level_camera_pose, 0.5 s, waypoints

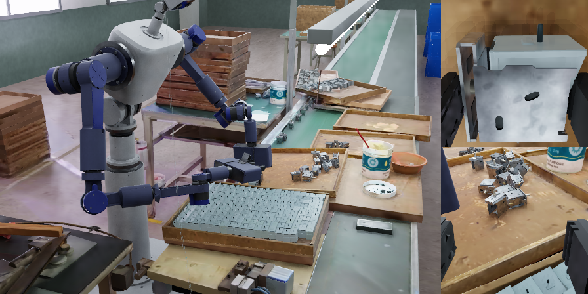R 133 692 1690, 71 15 68, 69 -1 -72, 42. L 139 827 1872, 10 99 -6, -91 11 40, 38. Base. Head 0 58. Camera 876, 0 34 94, 100 0 0
R533673672571515568569499428042 L535707718510599494409511540038 B500500500 E500500

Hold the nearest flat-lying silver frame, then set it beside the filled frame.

L535708718510599494409511540056
